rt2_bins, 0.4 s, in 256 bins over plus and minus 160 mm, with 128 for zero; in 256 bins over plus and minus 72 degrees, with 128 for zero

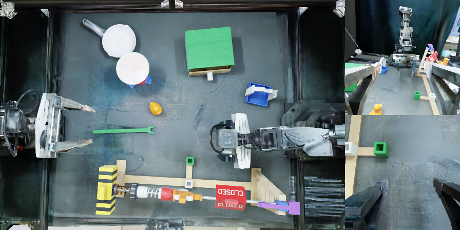R -39 -141 81, -8 64 -76, 100 2 -9, 64. L 6 187 277, 1 -99 11, -99 0 13, 64. Camera -9 -22 846, 7 2 -100, 1 -100 -2

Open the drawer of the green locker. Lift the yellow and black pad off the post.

0 142 130 122 114 134 106 30 112 106 124 148 114 119 22
